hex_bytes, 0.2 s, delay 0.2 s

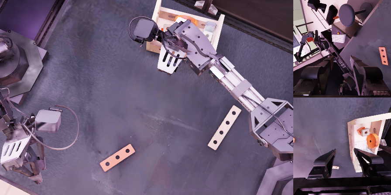R 70 1086 324, -8 100 4, 37 -1 93, 57. L -248 940 -2, 43 61 -67, -1 74 67, 35. Camera 1212, 0 98 18, 100 0 0

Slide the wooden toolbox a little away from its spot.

7EF89785581582778D000800800800800800800669
